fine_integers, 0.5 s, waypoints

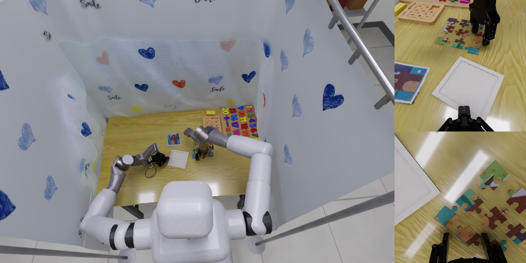R 457 -85 14, -2 5 -100, 60 -80 -5, 52. L 456 120 31, 22 -81 -54, -97 -26 -1, 0. Camera -107 -37 1302, 50 -3 -87, -9 -100 -2
45703,-8539,1444,-29322,-9744,32,5214,45580,11990,3124,18598,-14300,10169,0

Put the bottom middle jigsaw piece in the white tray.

45981,-8927,1108,-29815,-9801,-235,5083,45581,11999,3123,18592,-14302,10178,0
